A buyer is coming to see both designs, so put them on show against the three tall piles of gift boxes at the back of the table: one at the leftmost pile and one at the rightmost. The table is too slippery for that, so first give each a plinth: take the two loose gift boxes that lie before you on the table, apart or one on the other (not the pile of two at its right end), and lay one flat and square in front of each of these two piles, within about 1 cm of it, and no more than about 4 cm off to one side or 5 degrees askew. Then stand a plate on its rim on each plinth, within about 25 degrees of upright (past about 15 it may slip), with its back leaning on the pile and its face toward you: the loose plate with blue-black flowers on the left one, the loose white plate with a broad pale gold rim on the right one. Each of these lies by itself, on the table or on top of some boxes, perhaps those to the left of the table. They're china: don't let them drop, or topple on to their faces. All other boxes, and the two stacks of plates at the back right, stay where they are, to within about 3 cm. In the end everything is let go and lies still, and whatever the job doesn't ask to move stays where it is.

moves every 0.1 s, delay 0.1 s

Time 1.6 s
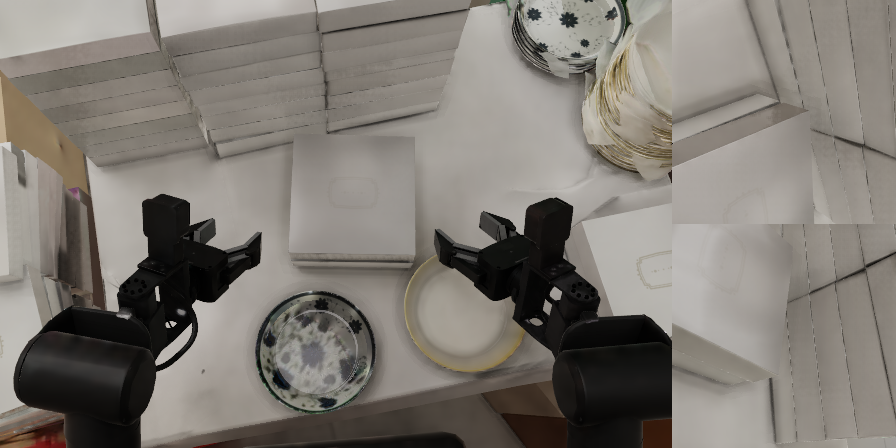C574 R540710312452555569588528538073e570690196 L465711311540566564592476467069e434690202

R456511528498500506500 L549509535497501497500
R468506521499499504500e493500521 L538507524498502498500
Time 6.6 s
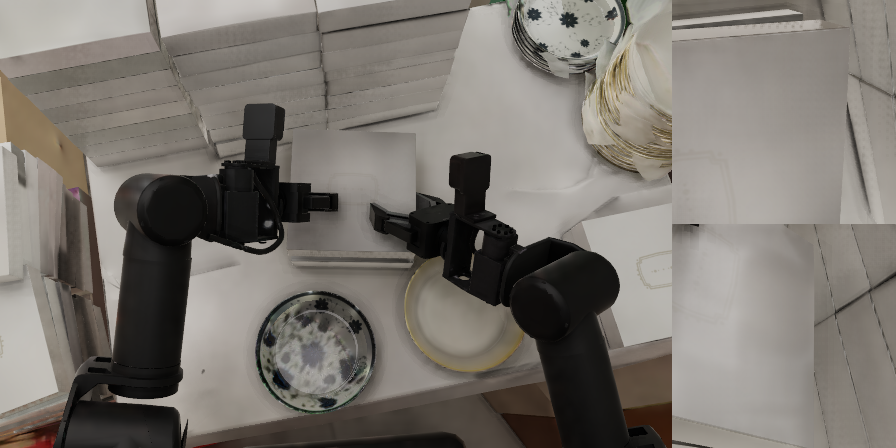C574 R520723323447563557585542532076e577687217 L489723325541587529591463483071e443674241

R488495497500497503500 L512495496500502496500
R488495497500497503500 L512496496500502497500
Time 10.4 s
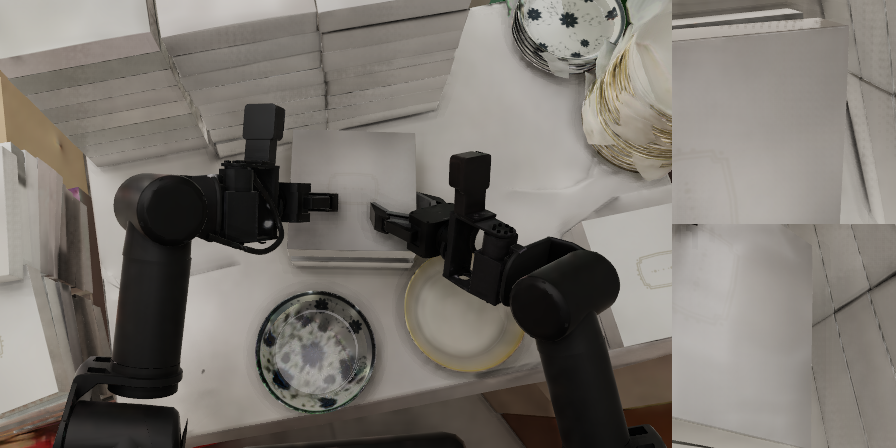C574 R520722323448563557585542532076e577687217 L489723325541587529591463483071e442674241

R483494496501497503500 L507495496500501496500
R477493495501496503500 L501495494500501497500
R464494493500495503500 L487496492500499497500
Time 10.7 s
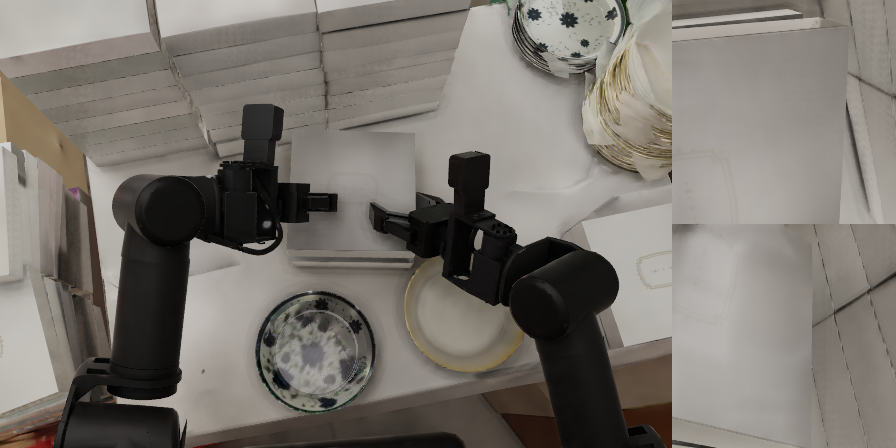C574 R519722323447563557585542533076e577687217 L488722325541587529591463483071e442674241

R454494492500495503500 L477496491500498496500e474505489
R446495491500494503500e490500509 L469497489500498497500e467504487
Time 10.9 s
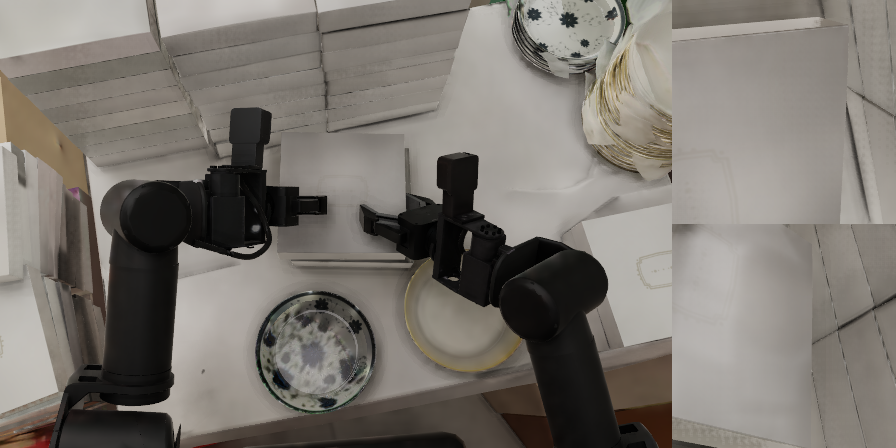C574 R514722322446563557584542534076e575687218 L483722323541586530591462485071e439675239

R443495490500493503500e492498511 L466499488500498498500
R444496490500492502500 L467498488500497497500
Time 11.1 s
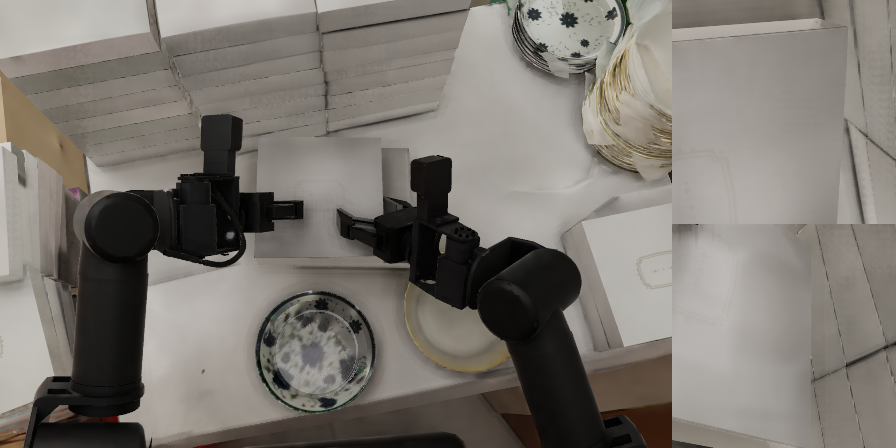C574 R506722321445563555583542536076e573687219 L474722321540586531592462487071e432676236

R443495490500493503500 L465498488500497497500
R443494490500493503500 L465497489500497497500e465497484
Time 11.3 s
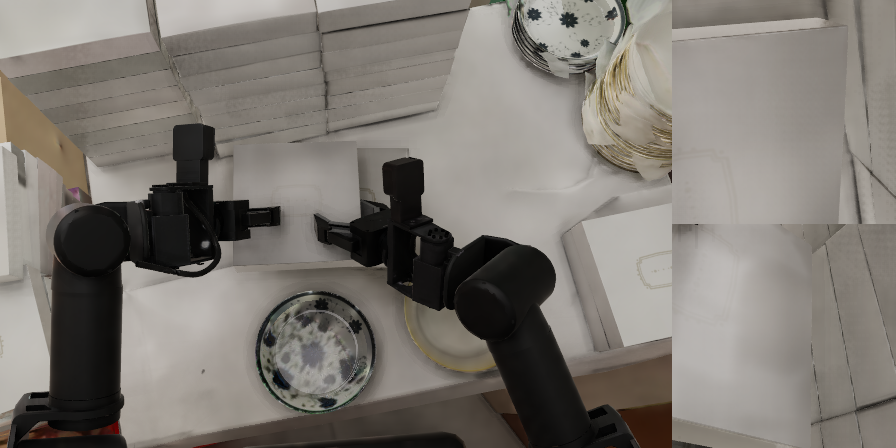C574 R497723319443563553582542539076e570687222 L465723319539586532592463490071e426677232

R444494489500493503500e486497514 L466497489500498497500e461493484
R443494489500493503500e488495516 L465499489500498498500
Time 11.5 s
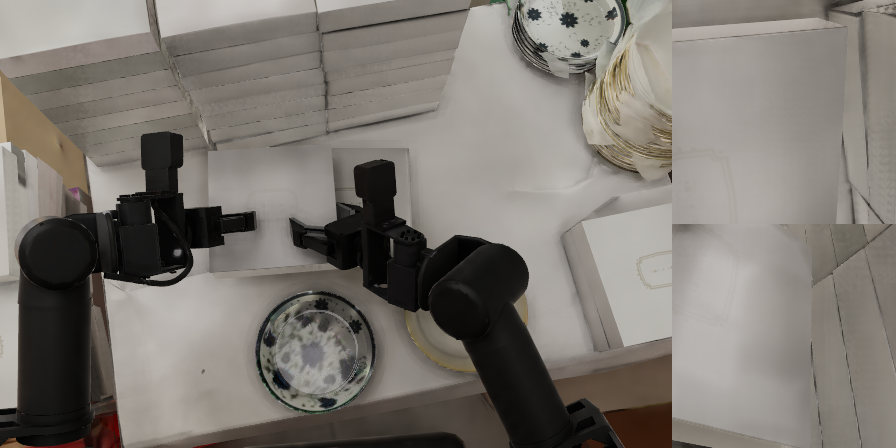C574 R490723318442563552581542541076e566687223 L458722317539586533592461493071e421677229

R445496489500493502500 L467498488500498497500
R444494489500493502500 L467497489500497497500
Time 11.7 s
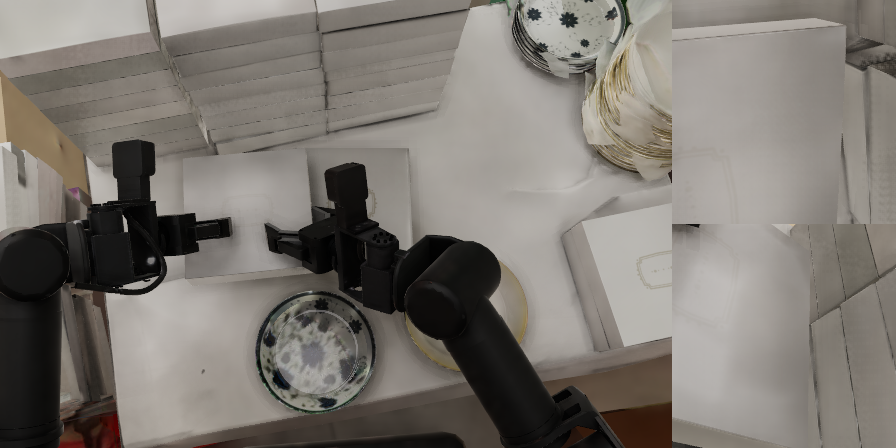C574 R478723316440563549579542544076e563686227 L447723314537587534593462495071e413675225

R444493489501494503500 L466497490501497497500e466486481
R444493489501494503500e480492516 L467496490501498497500e464482481
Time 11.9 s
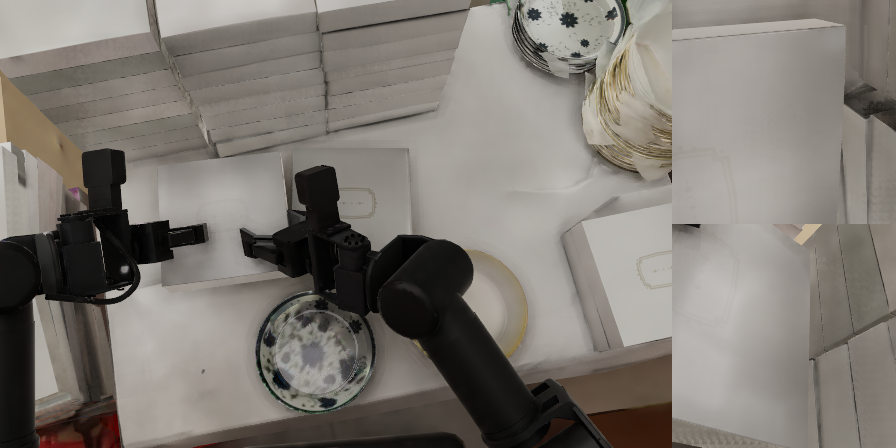C574 R469723315438563548578542546076e558685229 L438723312536586535592462499071e408673221

R443494486500493503500e487488525 L466499487500498499500
R449497488500493502500 L473503489500498497500
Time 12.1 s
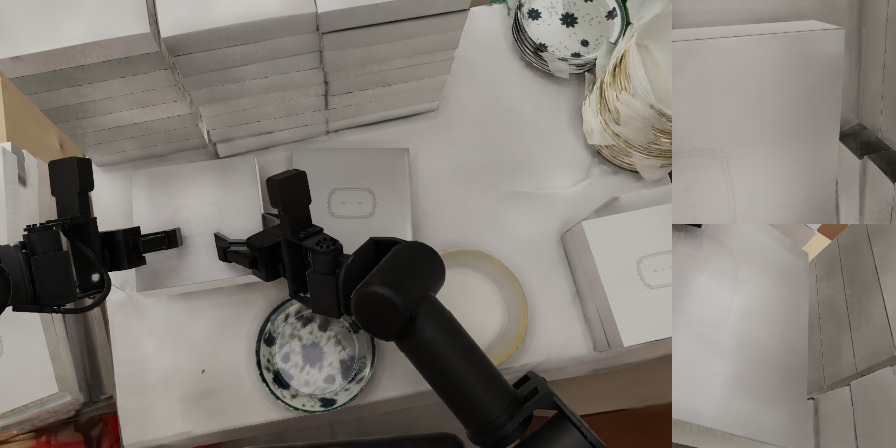C574 R460723313437562546577543548076e555684232 L429723310534586537593463501071e401669217

R453500489500493502500 L477505492500499496500
R461506489500495502500 L486512494500500497500e486489491
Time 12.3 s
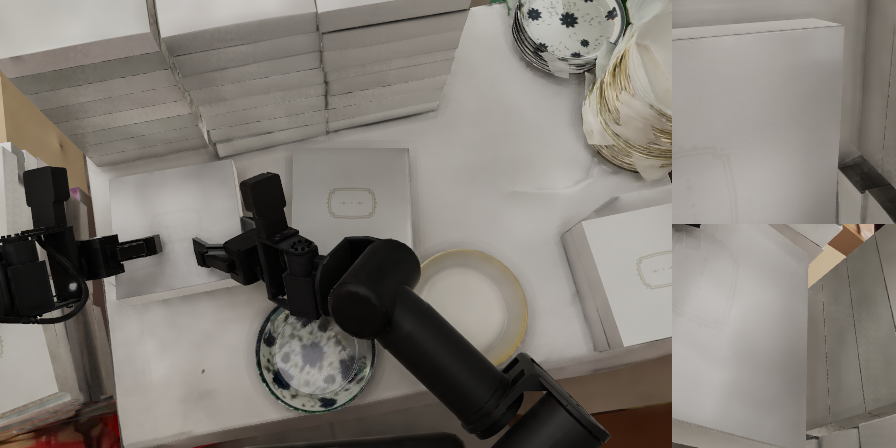C574 R452724312435562544575543550076e553681237 L421724307534586537593462503071e397667214

R468512490501496502507 L493518496501500497500e490492493
R475517489500496502500 L501523495500502497500
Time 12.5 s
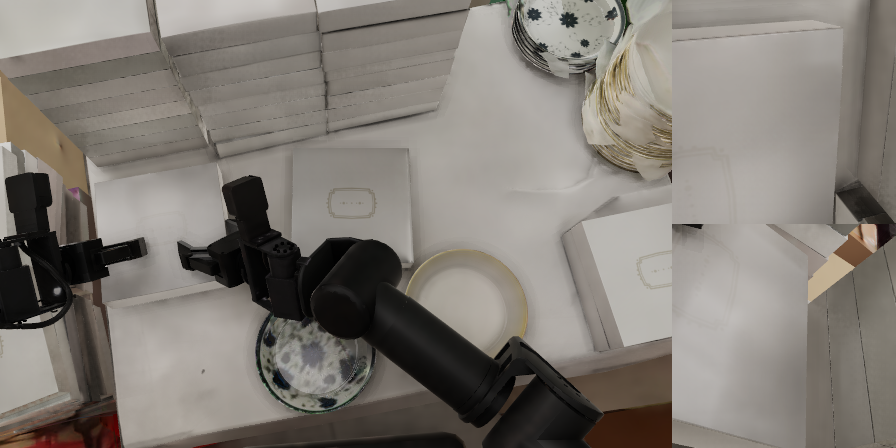C574 R448726312435562544575543551076e552679240 L417726307533586538592462504071e394665212

R478516489500496502500 L505522496499502497500
R490515495500498500500 L501517498499500498500
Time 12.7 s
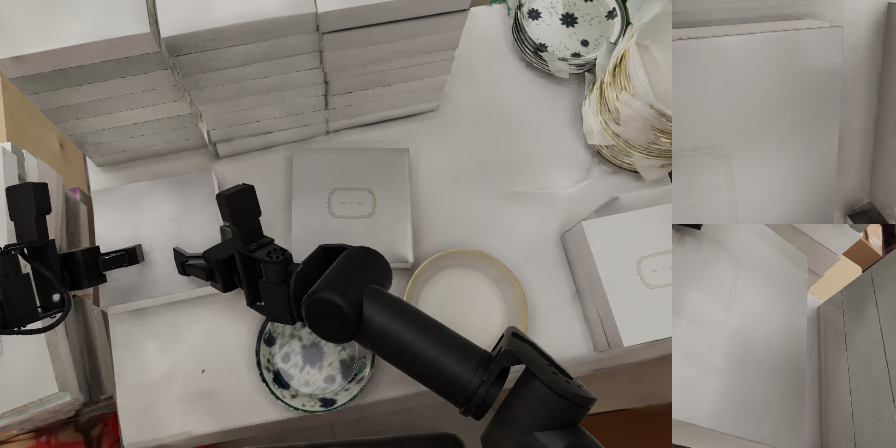C574 R445732310434562543574543551076e551676243 L414733306533586538593463504071e393664211

R501515501501500498500 L496513498500499500500
R501509501 L498508500
